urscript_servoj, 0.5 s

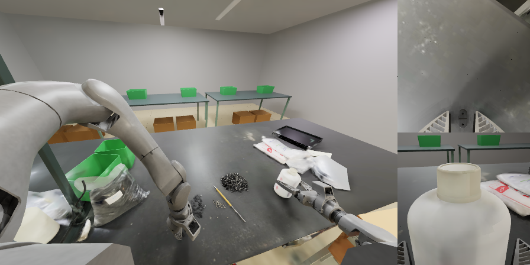R joints -97 -16 36 -95 17 -7 37, 353 -512 101, 94 7 -34, 8 -100 0, 119. L joints -31 20 143 -134 -41 48 -13, 130 98 18, 0 0 -100, -73 68 0, 26. Base. Camera -107 28 693, 87 0 -49, 0 -100 1
servoj([-1.7009, -0.2880, 0.6292, -1.6524, 0.2893, -0.1244, 0.6513]) # right
rq_move(3) # right
servoj([-0.5348, 0.3517, 2.4878, -2.3378, -0.7135, 0.8342, -0.2343]) # left
rq_move(200) # left
set_base([0.000, 0.000, 0.0000])

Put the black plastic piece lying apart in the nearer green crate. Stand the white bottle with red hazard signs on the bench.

servoj([-0.5269, 0.3485, 2.4889, -2.3282, -0.7094, 0.8312, -0.2336]) # left
